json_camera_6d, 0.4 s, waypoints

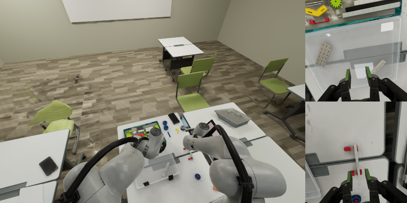R 332 402 1078, -2 70 71, 96 -18 20, 34. L 16 422 1001, -1 71 71, 97 -18 19, 39. Camera 1137, 1 -70 -71
{"right": {"position": [0.332, 0.402, 1.078], "rotation": [-0.272, -0.688, 0.673, 0.962, -0.181, 0.204], "gripper": 0.034}, "left": {"position": [0.016, 0.422, 1.001], "rotation": [-0.258, -0.686, 0.680, 0.966, -0.177, 0.188], "gripper": 0.039}}

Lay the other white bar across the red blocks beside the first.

{"right": {"position": [0.322, 0.376, 1.062], "rotation": [-0.105, -0.731, 0.674, 0.912, 0.199, 0.358], "gripper": 0.034}, "left": {"position": [0.083, 0.466, 1.020], "rotation": [0.168, -0.699, 0.695, 0.986, 0.125, -0.113], "gripper": 0.039}}
